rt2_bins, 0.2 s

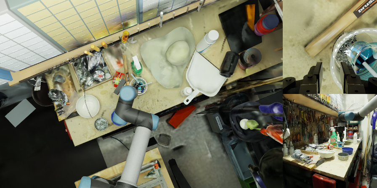R 534 -277 104, 5 -8 -100, 58 -81 9, 23. Camera 411 -288 1550, 7 -2 -100, -38 -93 0

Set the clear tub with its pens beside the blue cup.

0 128 129 129 128 128 128 185
